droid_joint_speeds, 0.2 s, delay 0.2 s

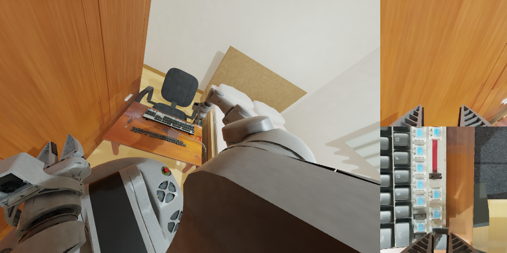R joints -21 -68 -31 -50 -11 -15 72, 409 -695 61, 7 -6 -100, 73 -68 9, 13. L joints 122 -3 40 -155 15 14 18, 341 67 285, 93 -2 -36, 10 -95 30, 35. Base. Head -43 54. Camera 43 -22 687, 37 -64 -67, -56 -73 40

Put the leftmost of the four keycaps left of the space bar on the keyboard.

[0.00, 0.01, 0.00, 0.03, 0.00, 0.01, 0.00, 0.92, 0.00, 0.00, 0.00, 0.00, 0.00, 0.00, 0.00, 0.70, 0.000, 0.000, 0.00, 0.00, 0.00]
